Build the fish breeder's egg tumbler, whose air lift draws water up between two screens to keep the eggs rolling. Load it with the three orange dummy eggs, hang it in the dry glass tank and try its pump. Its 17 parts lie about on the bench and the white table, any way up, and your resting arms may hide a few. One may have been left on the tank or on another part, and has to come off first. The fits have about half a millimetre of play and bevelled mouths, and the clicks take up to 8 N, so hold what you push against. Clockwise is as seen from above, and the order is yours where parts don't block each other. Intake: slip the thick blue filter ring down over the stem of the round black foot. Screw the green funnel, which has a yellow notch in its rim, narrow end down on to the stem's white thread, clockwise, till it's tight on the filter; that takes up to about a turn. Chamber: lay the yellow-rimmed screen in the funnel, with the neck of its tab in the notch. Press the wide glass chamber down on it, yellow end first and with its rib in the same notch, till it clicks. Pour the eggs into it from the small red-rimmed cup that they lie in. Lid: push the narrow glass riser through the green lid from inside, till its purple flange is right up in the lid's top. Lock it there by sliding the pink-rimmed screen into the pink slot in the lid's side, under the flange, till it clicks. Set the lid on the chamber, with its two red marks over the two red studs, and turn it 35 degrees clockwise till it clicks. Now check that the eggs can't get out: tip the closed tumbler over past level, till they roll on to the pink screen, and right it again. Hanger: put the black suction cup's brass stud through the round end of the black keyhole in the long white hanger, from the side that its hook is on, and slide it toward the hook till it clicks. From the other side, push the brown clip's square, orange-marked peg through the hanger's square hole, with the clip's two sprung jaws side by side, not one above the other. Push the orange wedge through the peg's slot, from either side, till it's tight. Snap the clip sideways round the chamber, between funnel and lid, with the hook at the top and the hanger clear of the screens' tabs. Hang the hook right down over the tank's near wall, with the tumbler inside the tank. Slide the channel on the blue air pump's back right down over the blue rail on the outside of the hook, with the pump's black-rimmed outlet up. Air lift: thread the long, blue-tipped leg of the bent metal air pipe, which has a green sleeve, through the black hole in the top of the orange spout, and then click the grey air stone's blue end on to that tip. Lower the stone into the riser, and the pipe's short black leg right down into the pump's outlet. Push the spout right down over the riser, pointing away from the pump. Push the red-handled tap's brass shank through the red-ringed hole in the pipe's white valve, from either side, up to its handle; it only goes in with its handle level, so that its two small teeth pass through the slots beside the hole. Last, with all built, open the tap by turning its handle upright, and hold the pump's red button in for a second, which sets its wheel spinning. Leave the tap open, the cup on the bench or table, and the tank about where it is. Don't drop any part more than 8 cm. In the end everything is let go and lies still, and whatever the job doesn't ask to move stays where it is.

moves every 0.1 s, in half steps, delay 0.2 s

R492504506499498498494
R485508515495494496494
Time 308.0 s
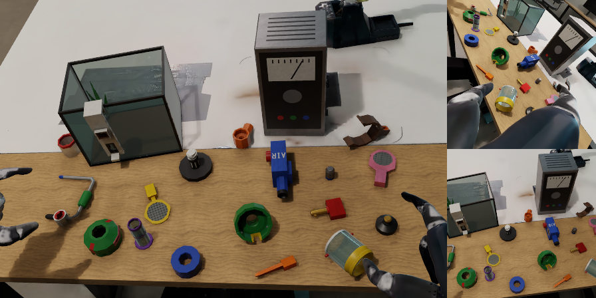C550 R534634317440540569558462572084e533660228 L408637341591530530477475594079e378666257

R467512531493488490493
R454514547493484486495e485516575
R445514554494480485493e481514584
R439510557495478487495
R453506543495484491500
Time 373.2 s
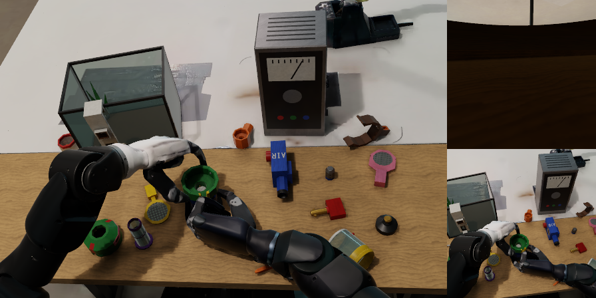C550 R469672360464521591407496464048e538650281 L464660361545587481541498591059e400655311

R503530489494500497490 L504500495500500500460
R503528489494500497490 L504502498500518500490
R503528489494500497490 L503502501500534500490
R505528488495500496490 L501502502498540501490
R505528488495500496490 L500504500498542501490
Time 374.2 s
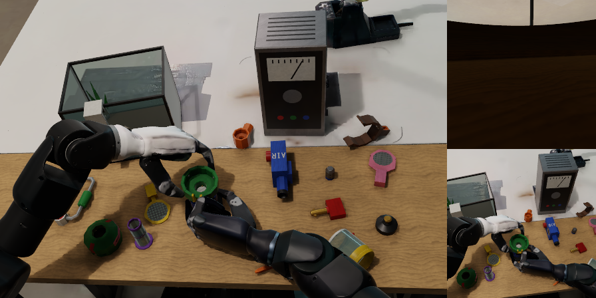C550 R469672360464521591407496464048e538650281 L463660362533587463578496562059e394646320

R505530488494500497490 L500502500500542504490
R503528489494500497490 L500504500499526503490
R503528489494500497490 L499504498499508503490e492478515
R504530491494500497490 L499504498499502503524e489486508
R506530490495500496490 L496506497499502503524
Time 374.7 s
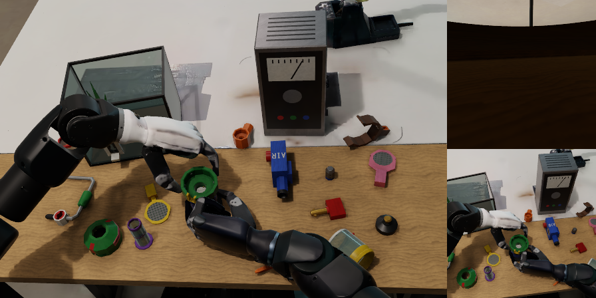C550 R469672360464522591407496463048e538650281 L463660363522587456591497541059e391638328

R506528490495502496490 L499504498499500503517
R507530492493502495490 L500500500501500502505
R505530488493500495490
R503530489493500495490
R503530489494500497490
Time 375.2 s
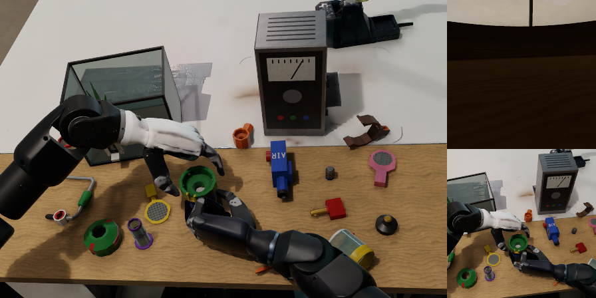C550 R469672360463521591407497463048e538650281 L463661363521587456592498540073e390637329

R503530489494500497490
R504530491494502497490
R506530490494502497490
R505530488493500495490
R505530488493500495490
R503530489494500497490
R503530489494500497490
R504528491494502497490
R506530490494502497490
R505530488493500495490
R506530490494500497490
R503530489494500497490
R504528491494502497490
R506530490493502495490 L501500502500490500500
R505530488493500495490 L501500502500482500500
R505530488494500497490 L503502496499482498500
R503530489494500497490 L503504496499480498500e481508490
R504530491494502497490 L502504495499472498500e481514485
R506530490494502497490 L497504495500464500500
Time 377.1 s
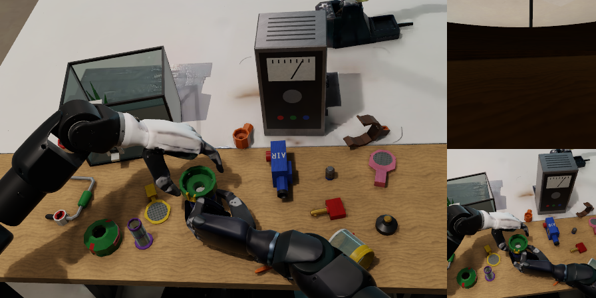C550 R469672360463521591407497463048e538650282 L464660363527587459585499552074e389639327

R505530488494500497490 L499506489499462498500
R505530488494500497490 L504506486496462497500
R506530490494502497490 L506506486496464497500
R506530490494502497490 L509504486499464498500
R505530488493500495490 L509502486499464498500e564558446
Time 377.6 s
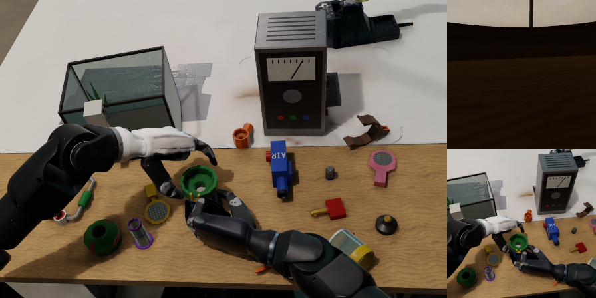C550 R469672360464521591407497463048e538650281 L463660363539588472561498579074e390646320

R505530488493500495490 L512500485498464496500e599570425
R503530489494500497490 L518502479494478492460
R502528487494500497490 L519504481494496492460
R502530487493500495490 L510502493498502496460
R502530487493500495490 L509500495498502496460
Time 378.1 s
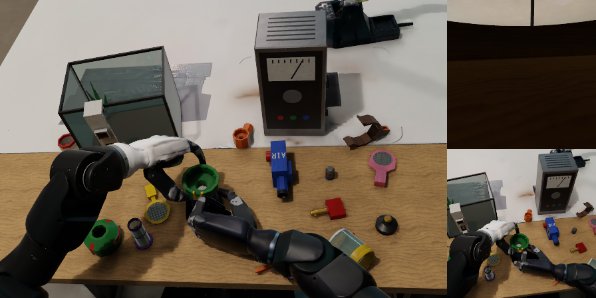C550 R469672360464521591407496464048e538650281 L464660362545588483541497591058e400654312

R501530486494498497490 L509500495496502497460
R501528486494498497490 L507502496497518499490
R501528486494498497490 L506502499499536498490
R501528486495498496490 L504504498498544501490
R499528485494498497490 L502504499498542501490e476474531
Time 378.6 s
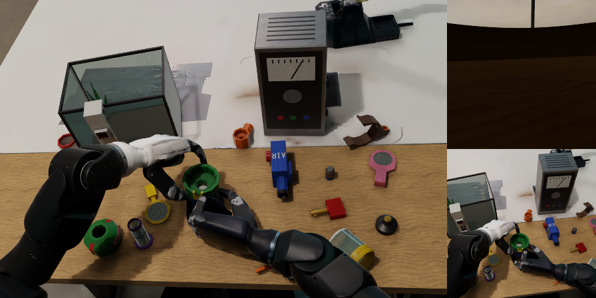C550 R470672360465522591406496465048e538650281 L464660362544587478550497586058e399653313

R499528485494498497490 L501504497498542501490
R500528487494498497490 L503502496499542503490
R500528487494498497490 L504502498499544503490
R500528487494500497490 L502502499499544503490e477448551
R500528487494500497490 L501502497498542501490e478440552
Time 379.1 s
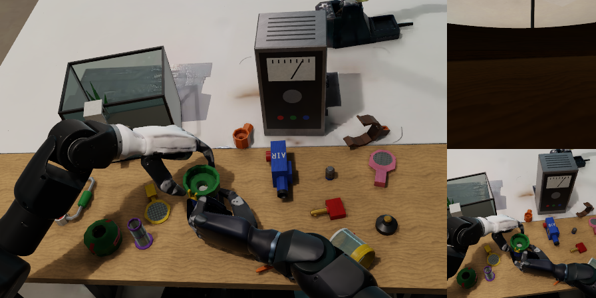C550 R469672360464522591407497464048e538650281 L464660363533587464578497562058e394646321

R500530487494498497490 L498504496500544504490
R500530487494498497490 L498504496498528505490
R501528488494500497490 L501502497497508504490
R502528490494500497490 L500502496499502503526
R501528488494500497490 L500502496499502503526
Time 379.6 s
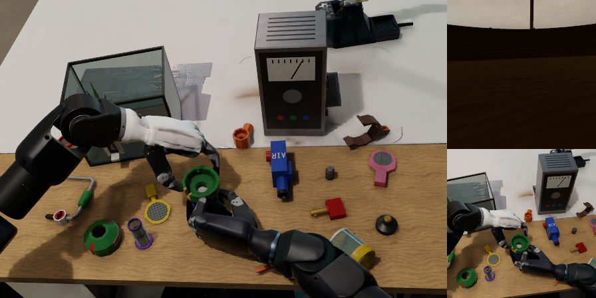C550 R469672360464522591407497464048e538650281 L464661364522587456591498541058e392637329

R502528490494500497490 L498502496498502501516
R501528488494500497490 L498500501500500500505
R501528488494500497490
R501528488494500497490 L496500502
R501528488494500497490 L496500502
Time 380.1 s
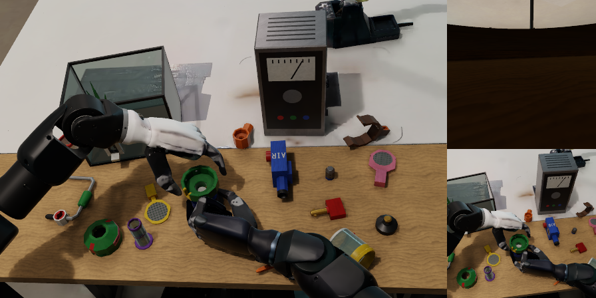C550 R469672360464522591407497464048e538650281 L464661363521587455592498540073e392637329

R501528488494500497490
R501528488494500497490
R501530488494500497490
R501528488494500497490
R501528488494500497490
R501528488494500497490
R500528487494500497490
R500528487494500497490
R501528488494500497490
R501528488494500497490
R500530487494500497490
R500530487494500497490
R500528487494500497490
R500528487494500497490 L500500500500492500500
R500530487494500497490 L500500500500484500500
R501530488494500497490 L498502496499480498500
R500528487494500497490 L500502496499478498500e477508490
R500528487494500497490 L502502495499470498500e476512485
R500528487494500497490 L497502495500464500500
R500528487494500497490 L500504491500462500500
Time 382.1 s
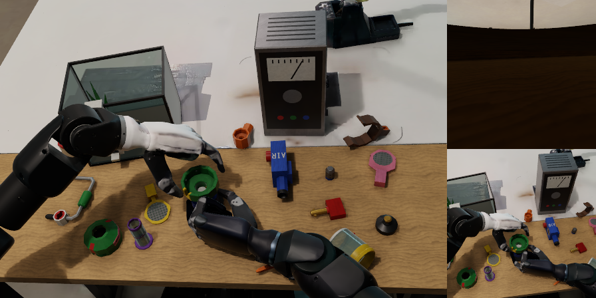C550 R469672360464522591407497464048e538650281 L464661363529587460582499558073e389641325

R500528487494500497490 L503504489499464498500
R500528487494500497490 L509502486499464498500
R500528487494500497490 L509502486499462498500
R500528487494500497490 L510498485498464496500e561554448
R500528487494500497490 L510496488498464496500e594566430
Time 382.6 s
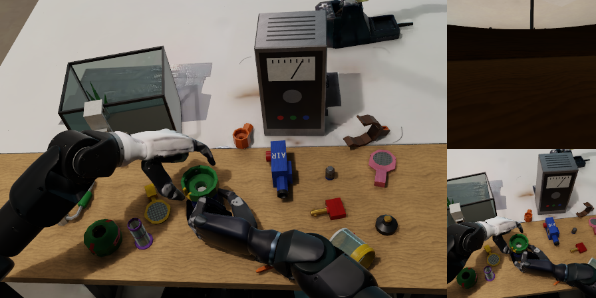C550 R469672360464522591407497464048e538650281 L463661363541588475555498583073e391647319

R500530487494500497490 L518498484495478491460
R500530487494500497490 L522502482494496492460
R500528487494498497490 L509502495498500496460
R500528487494498497490 L505500497499502498460
R500528487494500497490 L505500497499502498460
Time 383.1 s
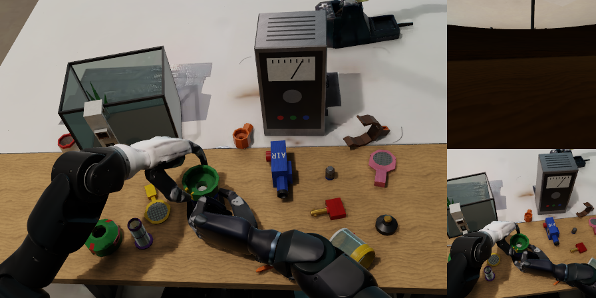C550 R469672360464521591407497464048e538650281 L464661361545587482541497591057e400655311

R501528488494500497490 L506502499499518498490
R500528487494500497490 L503502501500534500490
R500530487494498497490 L501502502498540501490
R500530487494498497490 L501502502498542501490
R500528487494498497490 L501500502498542501490
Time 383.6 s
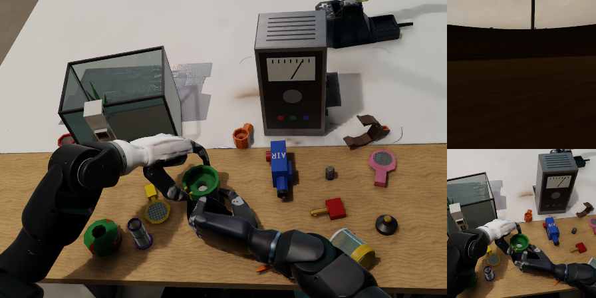C550 R470672360465521591407497464048e538650281 L464661362542587474557497582057e397652314

R500528487494500497490 L503502501499542503490
R501528488494500497490 L503500501501542502490
R500530487494500497490 L501500502501542502490e474448550
R500528487494500497490 L501500502499542503490e476440553
R500528487494500497490 L501502502500542504490
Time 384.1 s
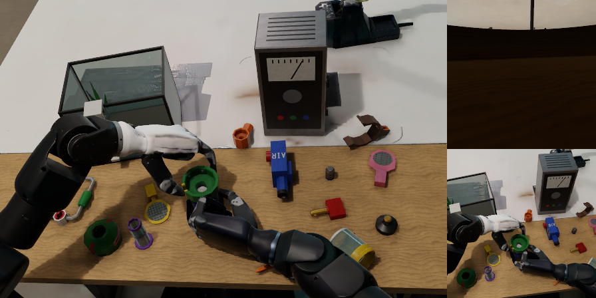C550 R469672360464521591407497464048e538650281 L464661363532587462580497559057e394646321

R500528487494500497490 L501500502499524503490
R501528488494500497490 L500500500499508503490e496482514
R500528487494500497490 L499502498501502502526e494490505
R500528487494500497490 L499502498500502500526
R500528487494500497490 L499502498498500501517
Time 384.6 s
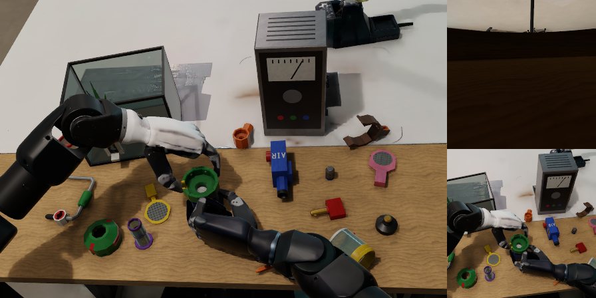C550 R469673360464522591407497464048e538650281 L464661364522587456591498540057e391637329

R500528487494498497490 L498498501500500500505
R500528487494498497490
R501528488494500497490
R501526488494500497490
R501526488494500497490
R501528488494500497490
R500528487494500497490
R500528487494500497490
R500528487494498497490
R500528487494498497490
R501528488494500497490
R501528488494500497490
R501528488494500497490
R501528488494500497490
R501528488494500497490
R501528488494500497490
R500528487494500497490
R500528487494500497490 L503502501500492500500
R500528487494498497490 L504502500500482500500
R500528487494498497490 L505504497500480500500
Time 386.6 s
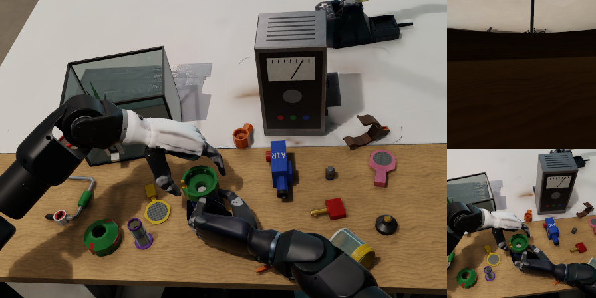C550 R469673360464522591407497464048e538650281 L464661363522587456591498541073e391637329

R501528488494500497490 L504504495499480498500e485510490
R501528488494500497490 L504504495499470498500e483514484
R501528488494500497490 L500504496501464502500
R501526488494500497490 L499506494501462502500
R500528487494500497490 L503506489500462500500
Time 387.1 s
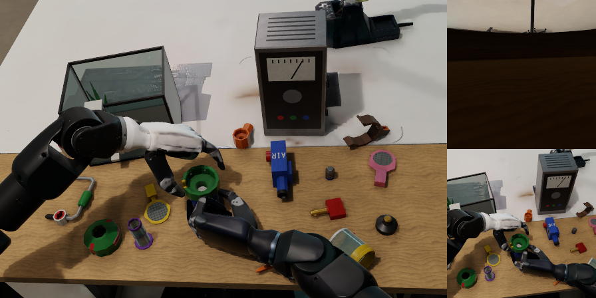C550 R469673360464522591407497464048e538650281 L464661363532587463578499563073e389640326

R500528487494500497490 L507504487499462498500
R500528487494498497490 L510504484498462496500
R500528487494498497490 L510502485498462496500e563560444
R501526488494500497490 L513500486498464496500e598572424
R500528487494500497490 L518502484495478494460
